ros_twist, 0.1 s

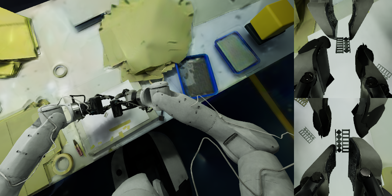R 424 -65 127, 34 74 -58, 93 -16 34, 14. L 428 -35 128, 1 -89 -45, -92 16 -35, 27. Camera 275 -160 713, 17 -7 -98, -38 -93 0

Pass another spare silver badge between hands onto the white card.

right_twist: {linear: {x: 0.000, y: 0.000, z: 0.000}, angular: {x: 0.00, y: 0.00, z: 0.00}}
right_gripper: {position: 0.008}
left_twist: {linear: {x: 0.000, y: 0.000, z: 0.000}, angular: {x: 0.00, y: 0.00, z: 0.00}}
left_gripper: {position: 0.024}
